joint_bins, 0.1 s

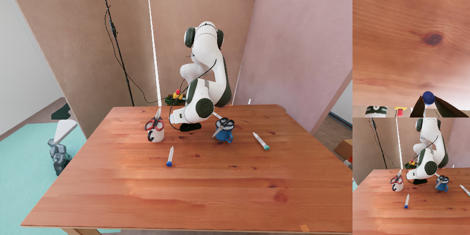R joints 6 28 -16 -97 -11 80 25, 437 -137 27, -75 -18 -64, 24 -97 0, 21. Camera 1112 -184 490, -83 1 -55, 3 100 -4

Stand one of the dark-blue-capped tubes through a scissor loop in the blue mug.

130 120 128 125 130 131 134 0
